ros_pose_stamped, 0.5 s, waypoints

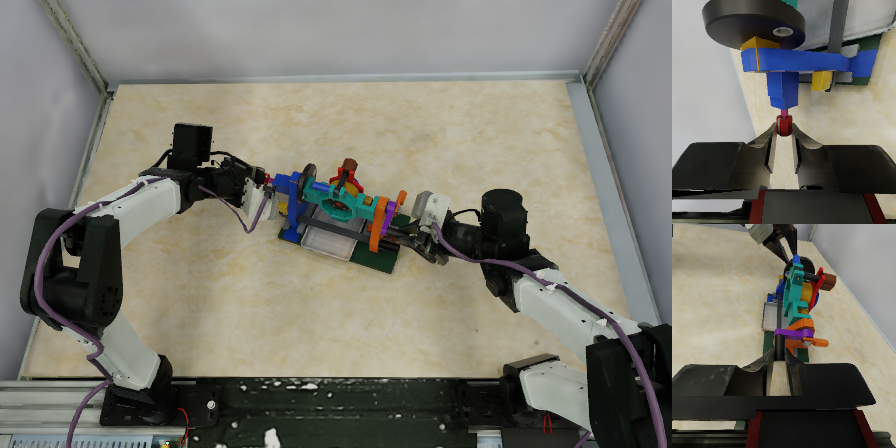R 267 -117 132, 39 87 -29, 91 -33 23, 16. L 416 153 96, 40 -67 -62, -67 25 -70, 22. Camera -167 -35 953, 49 4 -87, 1 -100 -4
right_pose: {position: {x: 0.2671, y: -0.1170, z: 0.1317}, orientation: {x: -0.615, y: -0.514, z: -0.537, w: 0.262}}
right_gripper: {position: 0.0165}
left_pose: {position: {x: 0.4162, y: 0.1525, z: 0.0959}, orientation: {x: -0.435, y: 0.790, z: -0.433, w: 0.014}}
left_gripper: {position: 0.0218}

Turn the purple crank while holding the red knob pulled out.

right_pose: {position: {x: 0.2741, y: -0.1171, z: 0.1553}, orientation: {x: -0.603, y: -0.517, z: -0.548, w: 0.263}}
right_gripper: {position: 0.0000}
left_pose: {position: {x: 0.4196, y: 0.1562, z: 0.0969}, orientation: {x: -0.439, y: 0.788, z: -0.431, w: 0.025}}
left_gripper: {position: 0.0000}
